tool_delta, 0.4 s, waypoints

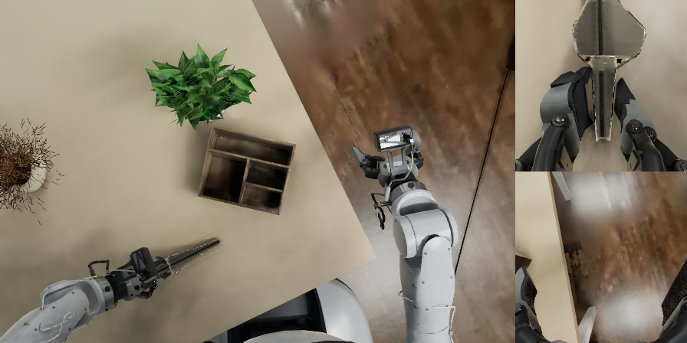R 261 1181 145, -18 61 77, 98 2 22, 121. L -225 1347 -144, 72 64 26, 43 -12 -89, 20. Camera 1375, 0 100 7, 100 0 0

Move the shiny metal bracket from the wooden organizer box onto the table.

L498502500500500500480
